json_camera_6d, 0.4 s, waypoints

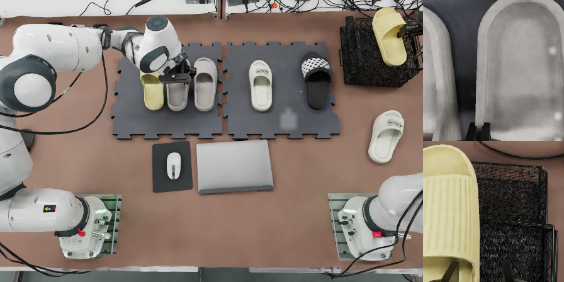R 790 -433 1028, -4 -11 99, 100 1 4, 44. L -113 -265 1119, 16 30 94, -99 1 16, 8. Camera 1036, -2 -32 -95
{"right": {"position": [0.790, -0.433, 1.028], "rotation": [0.010, -0.994, -0.107, 0.999, 0.005, 0.041], "gripper": 0.044}, "left": {"position": [-0.113, -0.265, 1.119], "rotation": [-0.043, 0.954, -0.295, -0.987, 0.005, 0.163], "gripper": 0.008}}

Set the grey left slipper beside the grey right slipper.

{"right": {"position": [0.784, -0.446, 1.024], "rotation": [0.009, -0.992, -0.124, 0.999, 0.004, 0.042], "gripper": 0.037}, "left": {"position": [-0.111, -0.267, 1.124], "rotation": [-0.041, 0.956, -0.289, -0.985, 0.009, 0.170], "gripper": 0.034}}
